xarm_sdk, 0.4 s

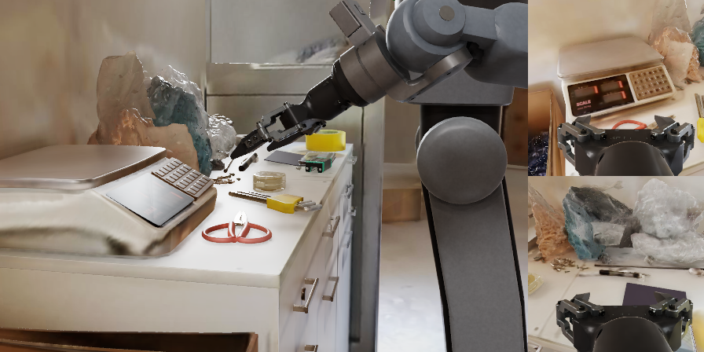R 298 -337 126, 79 20 -58, 24 -97 -1, 103. L 306 333 132, 79 -21 -57, -28 -96 -3, 103. Camera 94 1233 276, 20 -96 -19, -98 -21 0
right.set_servo_cartesian([298.3, -336.7, 126.5, -178.6, -54.5, 12.5])
right.set_gripper_position(850)
left.set_servo_cartesian([306.0, 333.1, 131.7, -177.0, -55.3, -18.6])
left.set_gripper_position(850)

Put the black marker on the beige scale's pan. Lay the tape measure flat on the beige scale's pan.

right.set_servo_cartesian([319.9, -338.3, 118.1, -179.6, -53.8, 23.9])
right.set_gripper_position(614)
left.set_servo_cartesian([314.1, 295.2, 125.9, -175.8, -54.1, -29.3])
